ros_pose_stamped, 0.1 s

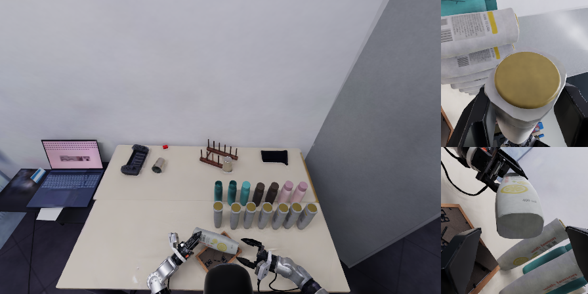R 223 -63 156, 38 93 1, 57 -24 78, 75. L 285 99 154, 65 -72 25, -25 10 96, 43. Camera -43 44 1009, 69 -4 -72, -4 -100 2
right_pose: {position: {x: 0.2229, y: -0.0634, z: 0.1562}, orientation: {x: -0.355, y: -0.607, z: -0.704, w: 0.102}}
right_gripper: {position: 0.0749}
left_pose: {position: {x: 0.2852, y: 0.0985, z: 0.1540}, orientation: {x: 0.586, y: 0.185, z: 0.328, w: 0.718}}
left_gripper: {position: 0.0426}

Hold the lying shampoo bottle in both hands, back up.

right_pose: {position: {x: 0.2326, y: -0.0307, z: 0.1535}, orientation: {x: -0.360, y: -0.611, z: -0.698, w: 0.104}}
right_gripper: {position: 0.0764}
left_pose: {position: {x: 0.2852, y: 0.0985, z: 0.1541}, orientation: {x: 0.586, y: 0.185, z: 0.328, w: 0.718}}
left_gripper: {position: 0.0146}
